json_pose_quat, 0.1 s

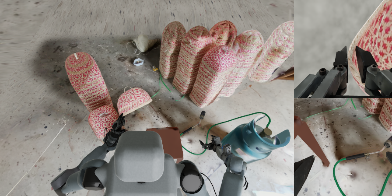R 295 -449 375, 75 31 -59, 37 -93 -2, 101. L 343 124 664, 36 -36 86, 64 -58 -51, 13. Camera -94 -25 1537, 53 0 -85, 0 -100 0
{"right": {"position": [0.295, -0.449, 0.375], "rotation": [0.093, -0.876, -0.163, -0.445], "gripper": 0.101}, "left": {"position": [0.343, 0.124, 0.664], "rotation": [0.389, -0.094, 0.245, -0.883], "gripper": 0.013}}

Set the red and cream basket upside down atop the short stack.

{"left": {"position": [0.328, 0.134, 0.671], "rotation": [0.470, -0.038, 0.281, -0.836], "gripper": 0.000}}
